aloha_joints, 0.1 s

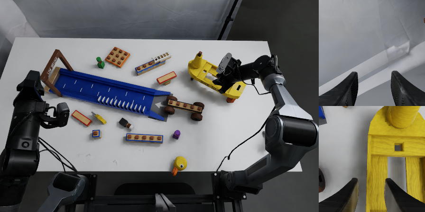R joints 7 107 -77 32 55 -84, 417 -269 135, 31 42 -86, 84 -54 4, 30. L joints -19 40 -51 48 35 72, 256 321 395, 98 16 -14, -19 45 -87, 38. Camera -6 2 851, 38 -2 -92, -1 -100 2
[-0.337, 0.695, -0.882, 0.841, 0.603, 1.254, 0.38, 0.128, 1.863, -1.347, 0.554, 0.959, -1.470, 0.30]

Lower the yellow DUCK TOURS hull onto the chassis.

[-0.325, 0.693, -0.873, 0.842, 0.599, 1.258, 0.37, 0.119, 1.877, -1.345, 0.539, 0.957, -1.463, 0.29]
